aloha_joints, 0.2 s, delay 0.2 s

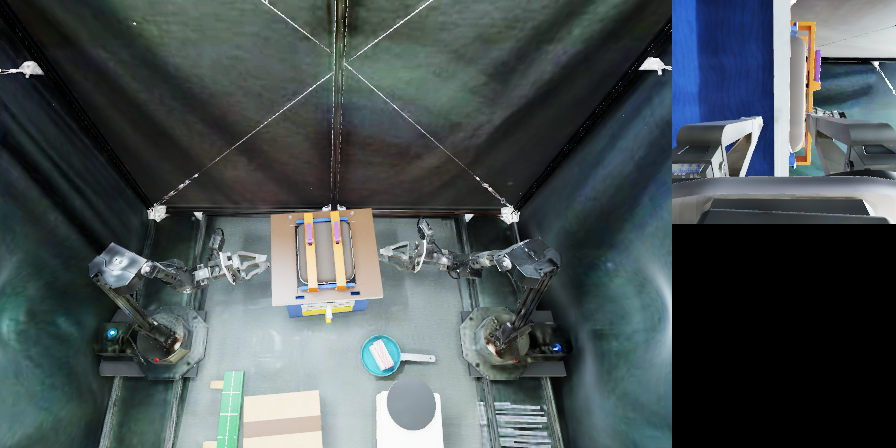R joints -62 14 57 -54 -79 106, 225 -140 146, 15 99 -1, 2 0 100, 39. L joints 64 7 73 47 -84 -97, 197 196 151, 32 -95 1, 0 1 100, 38. Camera -223 18 1238, 45 -2 -90, 0 -100 2
[1.125, 0.125, 1.266, 0.814, -1.461, -1.701, 0.63, -1.074, 0.245, 0.991, -0.936, -1.377, 1.855, 0.64]

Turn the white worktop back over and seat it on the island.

[1.116, 0.130, 1.263, 0.802, -1.460, -1.699, 0.64, -1.067, 0.240, 0.987, -0.918, -1.375, 1.853, 0.65]
